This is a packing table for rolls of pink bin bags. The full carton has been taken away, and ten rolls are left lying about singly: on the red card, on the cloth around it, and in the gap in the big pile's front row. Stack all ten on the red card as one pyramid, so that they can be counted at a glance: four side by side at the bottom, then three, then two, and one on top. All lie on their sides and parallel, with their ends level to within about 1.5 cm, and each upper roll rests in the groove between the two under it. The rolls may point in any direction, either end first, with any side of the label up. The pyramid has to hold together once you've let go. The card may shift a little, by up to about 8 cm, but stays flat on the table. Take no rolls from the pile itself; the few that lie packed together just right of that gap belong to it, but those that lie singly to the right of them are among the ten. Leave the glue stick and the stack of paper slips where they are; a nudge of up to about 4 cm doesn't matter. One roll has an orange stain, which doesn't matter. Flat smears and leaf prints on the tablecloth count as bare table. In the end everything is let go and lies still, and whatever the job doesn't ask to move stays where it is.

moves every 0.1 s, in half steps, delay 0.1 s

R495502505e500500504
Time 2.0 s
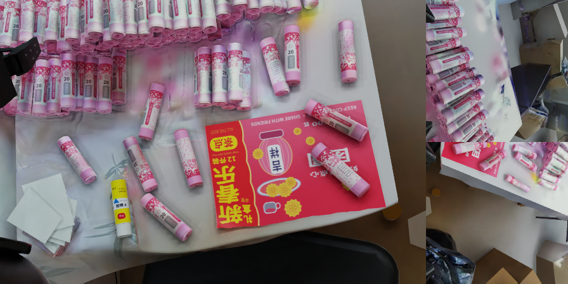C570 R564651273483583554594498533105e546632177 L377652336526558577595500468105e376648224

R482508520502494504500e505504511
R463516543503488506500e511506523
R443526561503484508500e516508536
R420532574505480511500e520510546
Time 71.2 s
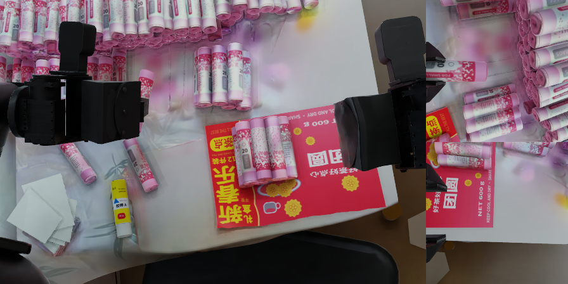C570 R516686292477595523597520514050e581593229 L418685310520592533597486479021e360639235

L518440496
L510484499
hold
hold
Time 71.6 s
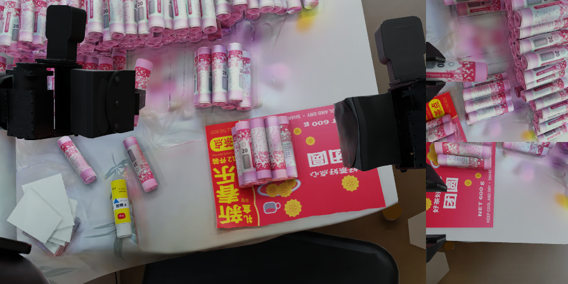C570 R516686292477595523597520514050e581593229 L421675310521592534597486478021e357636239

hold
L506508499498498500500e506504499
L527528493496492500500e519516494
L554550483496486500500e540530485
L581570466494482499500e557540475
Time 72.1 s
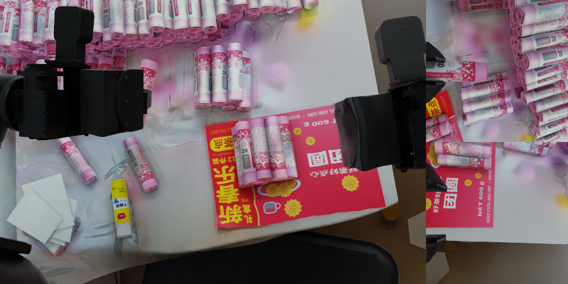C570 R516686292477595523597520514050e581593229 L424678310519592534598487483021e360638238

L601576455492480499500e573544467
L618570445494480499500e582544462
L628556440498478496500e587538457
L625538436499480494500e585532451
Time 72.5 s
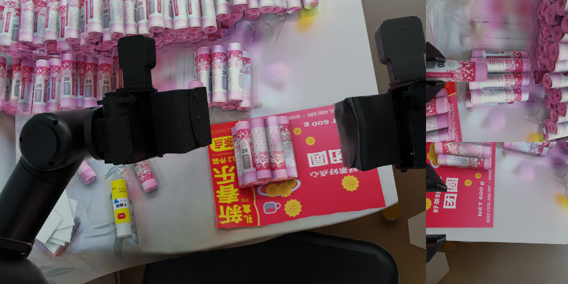C570 R516686292477595523597520514050e581593229 L445692302513593535599486500021e375646232

L618518439501482494500e581524454
L602504447503484494500e570516459
L580496458503488494500e552508467
L547496474502492496500e532504480
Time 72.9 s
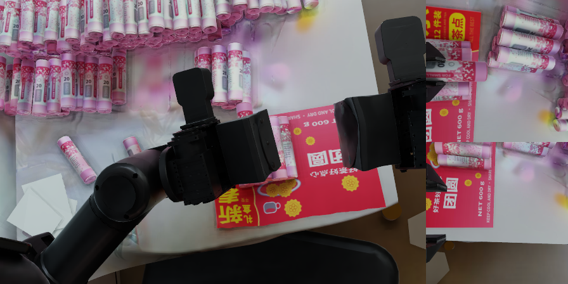C570 R516686292477595523597520514050e581593229 L468695292512591539597481513020e390651224

L519498488e511502491
L502500496
hold
hold
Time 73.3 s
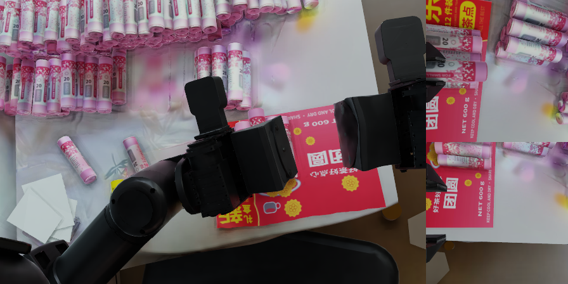C570 R516686292477595523597520514050e581593229 L472694290513591540597480515020e394651222

hold
L500520498
L498538500
L498538496
L502524498e484498518
L506512499e483496524
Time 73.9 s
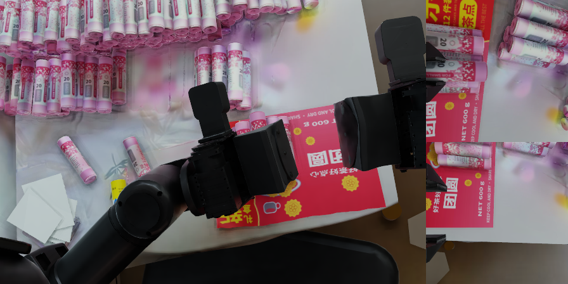C570 R516686292477595523597520514050e581593229 L471700290513591539597480515020e393651222

L504504503
L504502500502502500515
L500500500500502500515
L500496502500500500511
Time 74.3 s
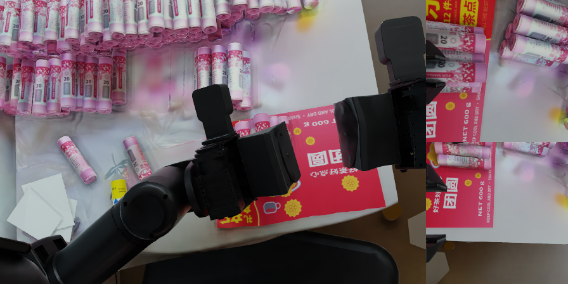C570 R516686292477595523597520514050e581593229 L472701290513591540597480515028e391651225

L500492504e488496520
L498476502e483496522
L494462501
L498450500
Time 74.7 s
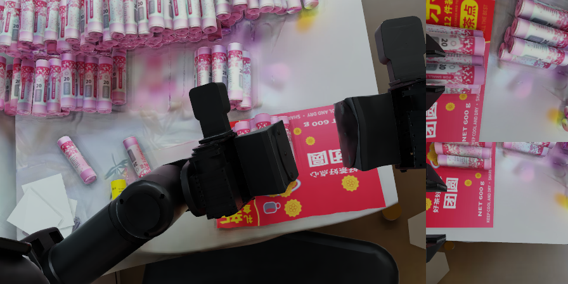C570 R516686292477595523597520514050e581593229 L471698290512591539597481515035e389650227

L494448503
L498466504
L500488504e491498511
Le493498511
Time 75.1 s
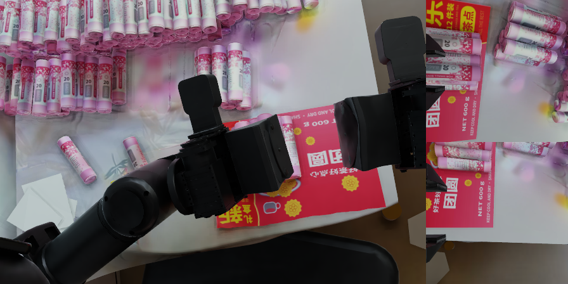C570 R516686292477595523597520514050e581593229 L471691290513591540597480515035e388650228

hold
hold
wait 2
L488504501498498498500e491500493
L456520501496490497500e474502471
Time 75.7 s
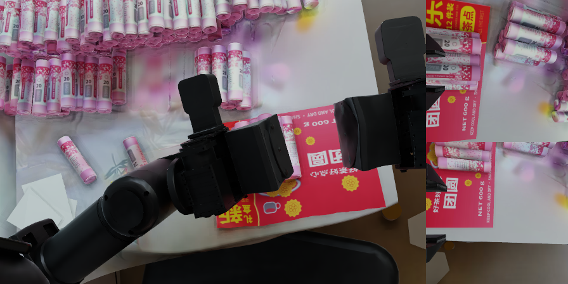C570 R516686292477595523597520514050e581593229 L470691290513591540597480515035e387650228

L409540499494478497500e455500441
L366552494492472499500e438494417
L336554490494468501500e428484404
L317548484497468506500e422472401
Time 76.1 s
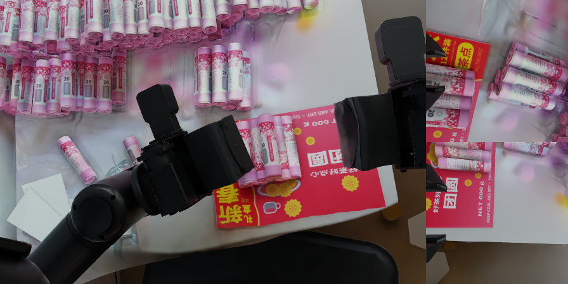C570 R516686292477595523597520514050e581593229 L450699290509592537593479530035e377648217

L318536476499474510500e426462406
L336520476503480512500e434458419
L368508478503486512500e446460440
L420500486503492508500e467474464
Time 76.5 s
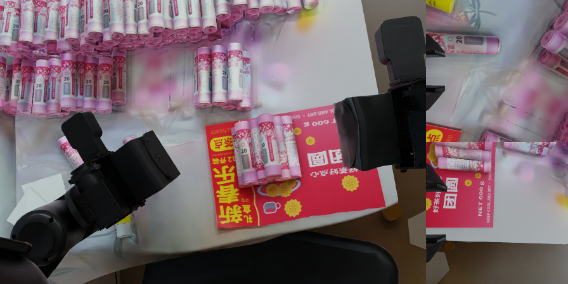C570 R516686292477595523597520514050e581593229 L415705285496592538588485545035e364642200

L469498496e488488485
L494500499
hold
hold
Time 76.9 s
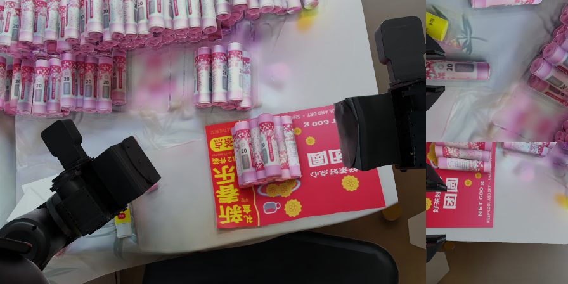C570 R516686292477595523597520514050e581593229 L408705284493592539587486547035e360639197

hold
L490512521
L481524545
L484516536
L489516522
L492524519
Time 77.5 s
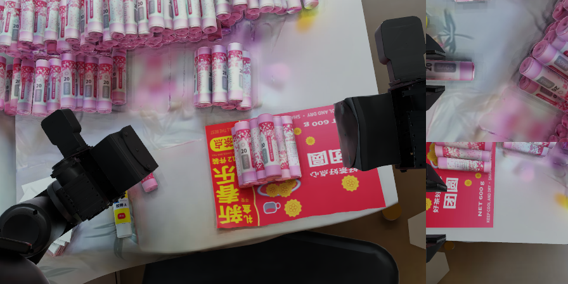C570 R516686292477595523597520514050e581593229 L406708290493592539587486547035e360640200

L493522513
L498516504
L502508500500500500480
L502502502500500500480
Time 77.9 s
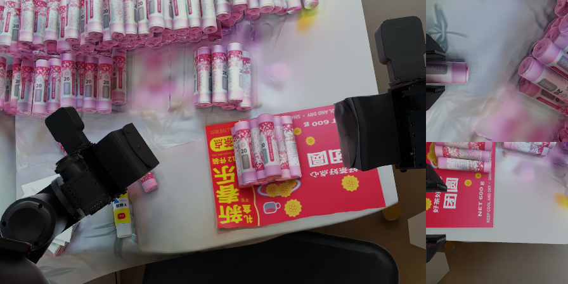C570 R516686292477595523597520514050e581593229 L404712292493592539587486547032e361641202

L502500502500500498486
L500500500500500498492
L500490500500500500492
L500480500500500500492
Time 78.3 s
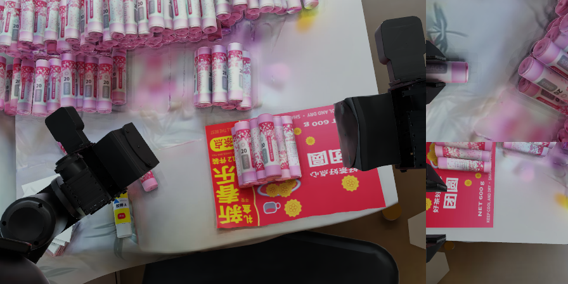C570 R516686292477595523597520514050e581593229 L405712292493592539587486548023e360641202

L502462500
L500450500
L502466502
L502488502
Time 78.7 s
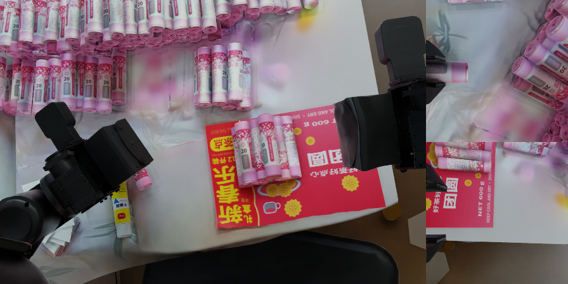C570 R516686292477595523597520514050e581593229 L405705292493592539587486548023e359640202

hold
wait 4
L525502503500504498490e509506509
L590504509501514488490e531522526
L669500518503526477490e560538547
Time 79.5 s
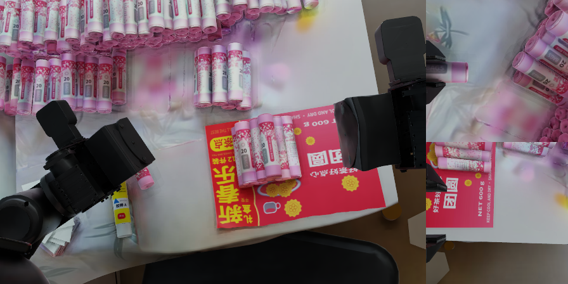C570 R516686292477595523597520514050e581593229 L409704293496592539588484545023e361641204

L722484519507534473490e580542565
L735466514511540474490e585536572
L704458506512538480490e574524566
L633470498509526489490e548512547
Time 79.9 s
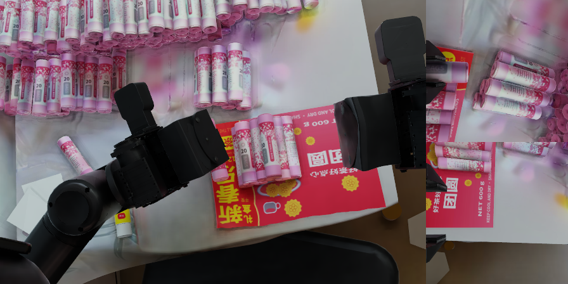C570 R516686292477595523597520514050e581593229 L452700295522588542591466522023e375648214

L554488499505510495490e519504520
L510498501
hold
hold
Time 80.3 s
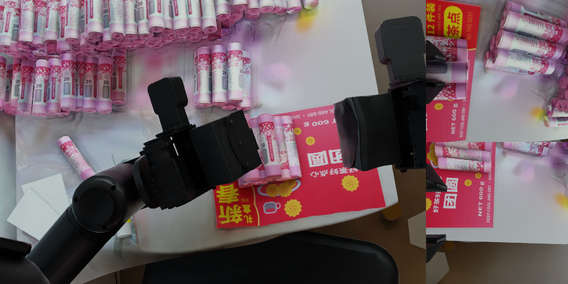C570 R516686292477595523597520514050e581593229 L463697295529586542592462514023e380650219

hold
L502508504
L506514503
L504512502
L504506502
L502502504500500500514e492498515
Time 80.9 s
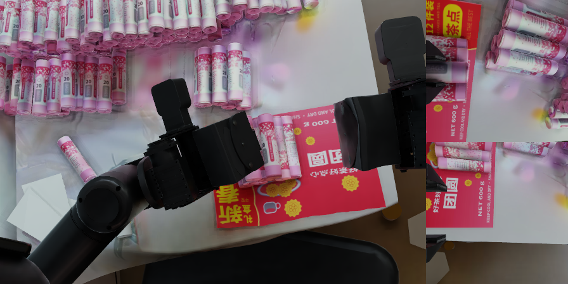C570 R516686292477595523597520514050e581593229 L464699295529586542592463514023e380650220

L502500502500500500512e488496518
L500496502500502500512
L502494500500502500506
L498486500500500500507
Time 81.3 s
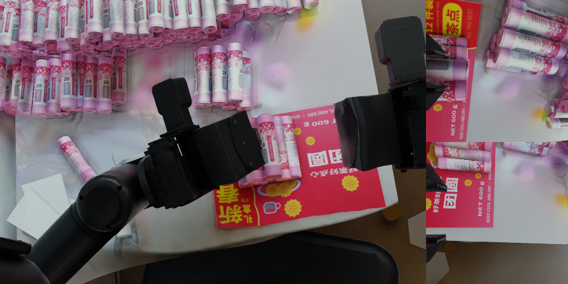C570 R516686292477595523597520514050e581593229 L464699295529586542592462514036e379649222

L496480500500500500505
L496474500
L496472500
L498482502
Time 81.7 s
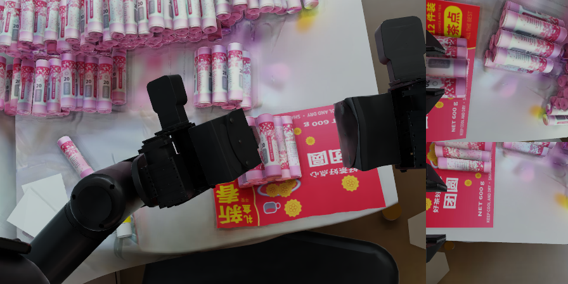C570 R516686292477595523597520514050e581593229 L464695295529586542592463514042e378649222

L500492502
hold
Le495498509
Le495498509
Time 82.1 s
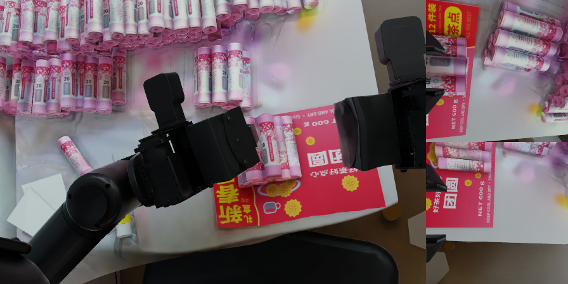C570 R516686292477595523597520514050e581593229 L463694295529586542592462514042e378649222

hold
hold
L478508505500494504500e495500493
L421526514501480512500e486498467
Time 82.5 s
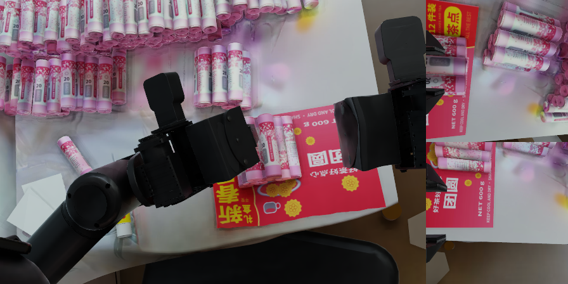C570 R516686292477595523597520514050e581593229 L463694295528586542592463514042e377648221

L343548517501464524500e472494433
L273560505499452538500e461486410
L228556485500446548500e455476399
L211538460500448552500e453464395
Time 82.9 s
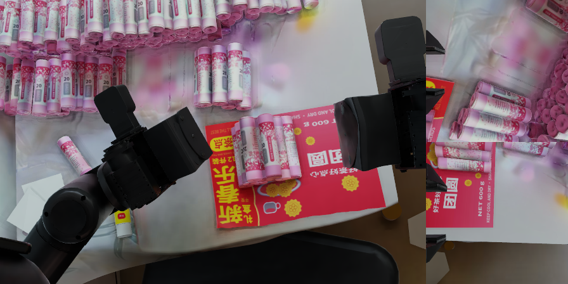C570 R516686292477595523597520514050e581593229 L427703298497588547591483539042e372646209

L229514440500456552500e456458405
L279494442500468546500e465460426
L364490458500482530500e479474456
L448492484499494512500e490488483
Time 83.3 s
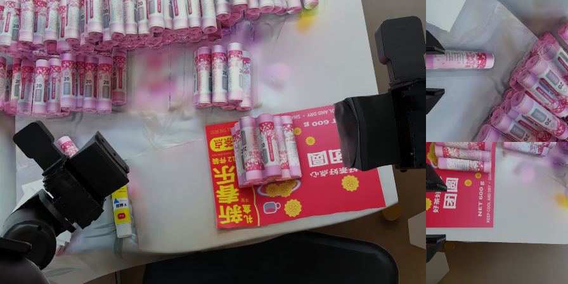C570 R516686292477595523597520514050e581593229 L377705288455579541577512562042e364640192

L492498497
hold
hold
hold
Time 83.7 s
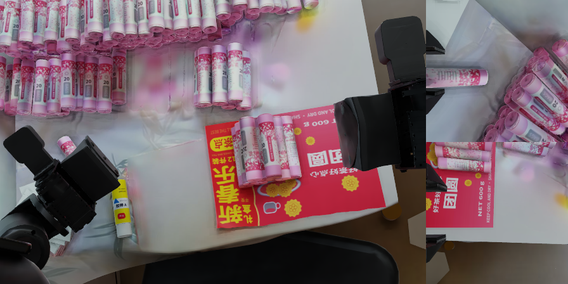C570 R516686292477595523597520514050e581593229 L374705286452578540576515563042e363639191

L485510526
L472520550
L471516546
L478518531
L479526525
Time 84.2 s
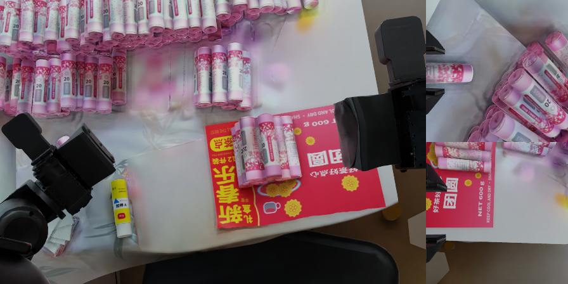C570 R516686292477595523597520514050e581593229 L369708294452578540576514563042e363640196

L486522516500500500495
L493514505500500500495e514506498
L498508500500500500474e513506494
L500504498500500500476
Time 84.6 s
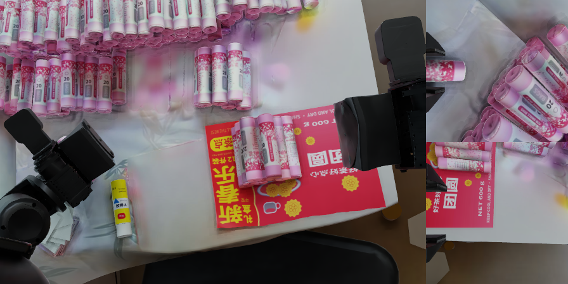C570 R516686292477595523597520514050e581593229 L367712296452578540576514563034e364642198

L500500498500500500485
L500500498500500500492
L500482498500500500492
L500462500500500500492
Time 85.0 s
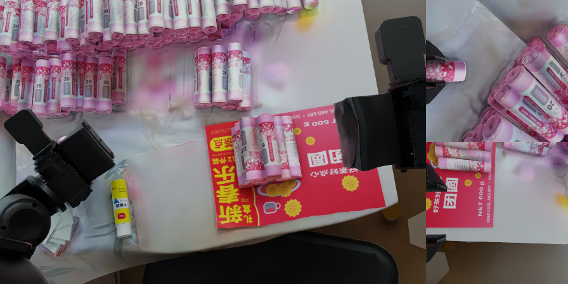C570 R516686292477595523597520514050e581593229 L367711296452578540576514563023e364642198

L508430503
L518410502
L515440504e509502493
L504480503e513504492
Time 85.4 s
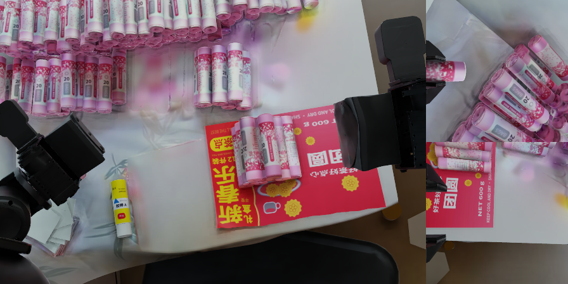C570 R516686292477595523597520514050e581593229 L369698296452578540576515563023e363641197

hold
hold
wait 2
L512504503500502498490e504502502
L547514506499506494490e515510508
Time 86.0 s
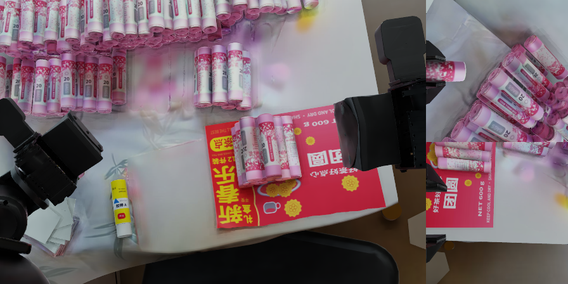C570 R516686292477595523597520514050e581593229 L370697296452578540576514563023e365642197

L596524511499510490490e531520520
L643528515498516486490e544526529
L679524517500524484490e555530538
L705512515502530484490e562528543
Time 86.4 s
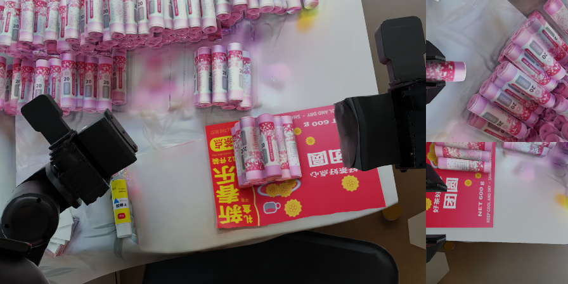C570 R516686292477595523597520514050e581593229 L392702298462582543582509556023e372645201

L723498509504534483490e566526548
L724482505508536485490e567522552
L713470496511536489490e565516551
L692462487511534491490e560510547
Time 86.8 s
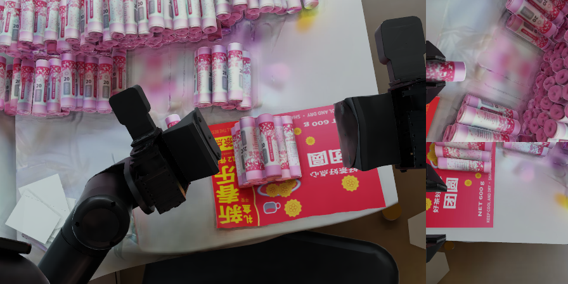C570 R516686292477595523597520514050e581593229 L436700300483583554594497535023e385650210

L661460483511530493490e549506540
L617466484510524497490e536502532
L567480488506514499490e522500519
L526492495504506500490e509500509
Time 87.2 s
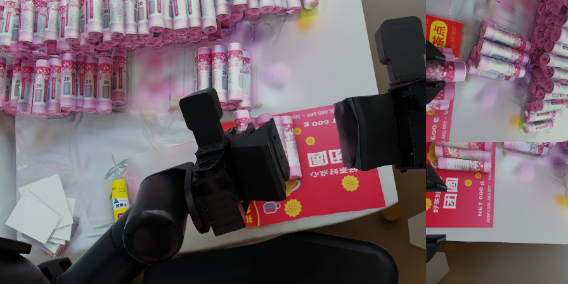C570 R516686292477595523597520514050e581593229 L465693297497579561598491516023e394651217

L504500500
hold
hold
hold
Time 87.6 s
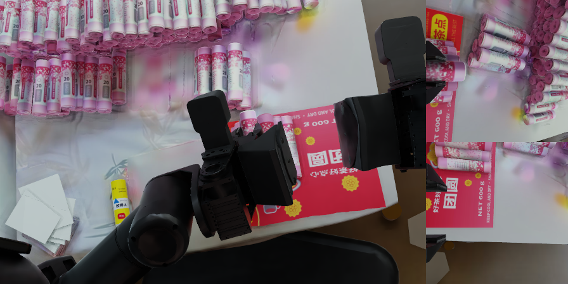C570 R516686292477595523597520514050e581593229 L467692296499578562598490515023e395651217

L502512502
L504524503
L502520500
L502508500
L502502500500500500514
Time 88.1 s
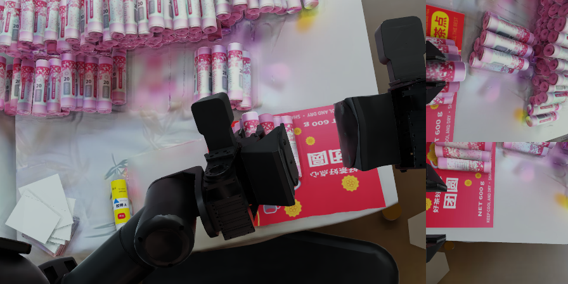C570 R516686292477595523597520514050e581593229 L467696296498578562598490515023e395651218

L502500500500500500513e494500517
L502496500500500500513e492500519
L500494502500500502506
L498484498498500500507
